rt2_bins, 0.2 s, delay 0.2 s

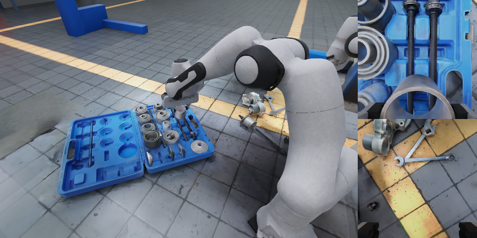R 329 -306 312, -1 1 -100, -1 -100 -1, 78. L 654 358 138, 0 0 -100, -18 -98 0, 62. Camera -43 746 759, 66 -36 -66, -48 -88 0

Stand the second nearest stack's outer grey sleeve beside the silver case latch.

0 128 128 128 128 128 128 0 130 107 126 128 128 128 74
